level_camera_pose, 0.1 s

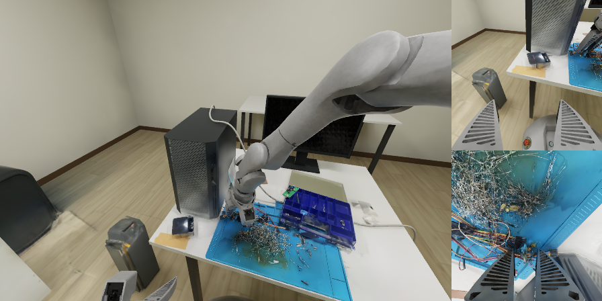R 36 615 539, -10 93 37, -97 0 -25, 43. L -209 574 261, -2 65 76, 100 1 2, 119. Base. Camera 641, 0 50 87, 100 0 0
R509654385490593537403500475043 L448643315498565576600501502119 B500500500

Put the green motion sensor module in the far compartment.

R509654384490593536403500474037
